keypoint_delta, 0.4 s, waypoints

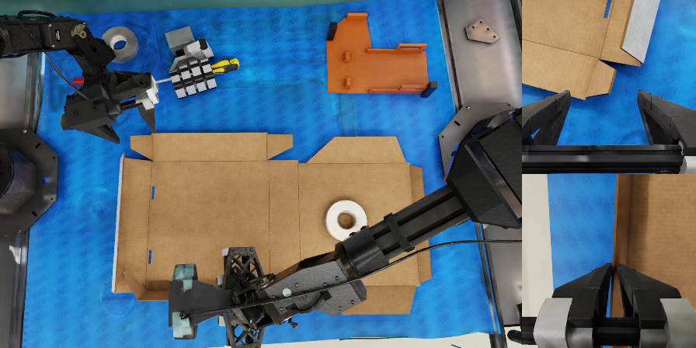R -59 710 -66, -39 92 -8, -5 7 100, 4. L -234 715 230, 21 87 -46, -96 10 -25, 61. Camera 771, 0 98 21, 100 0 0

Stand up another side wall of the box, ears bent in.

R503511511504503505504502497 L517538534469484482482499471
